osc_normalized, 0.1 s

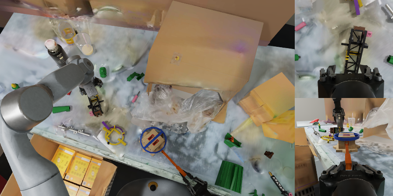R 187 -126 39, 73 63 -25, 65 -76 -2, 16. L 589 285 97, 14 4 -99, -46 89 -3, 66. Camera 151 36 1158, 34 -1 -94, -4 -100 0

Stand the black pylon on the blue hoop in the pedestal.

[0.000, 0.000, 0.000, 0.000, 0.000, 0.000, 1.00, 0.019, 0.014, -0.004, 0.008, -0.005, -0.030, -0.29]
